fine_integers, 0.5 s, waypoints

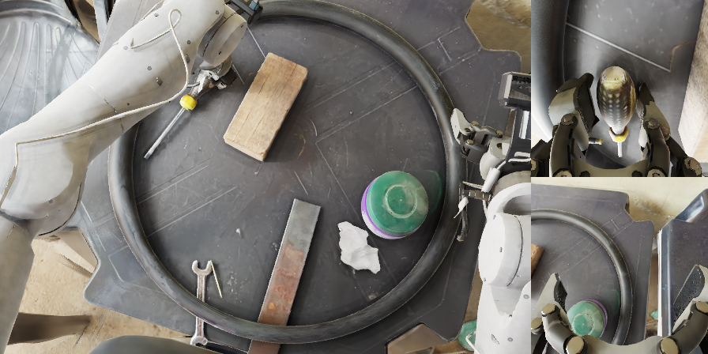R 560 -242 251, 80 13 -59, 16 -99 0, 121. L 581 189 16, 9 6 -99, -32 -94 -9, 43. Camera 221 -25 1073, 20 6 -98, 31 -95 0
56001,-24236,25120,-27261,-2162,-13898,12060,58124,18943,1622,-30187,5096,-1134,4286

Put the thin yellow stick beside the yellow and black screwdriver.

56001,-24236,25120,-27261,-2162,-13898,12060,58062,19133,1022,-30144,5105,-1063,5632
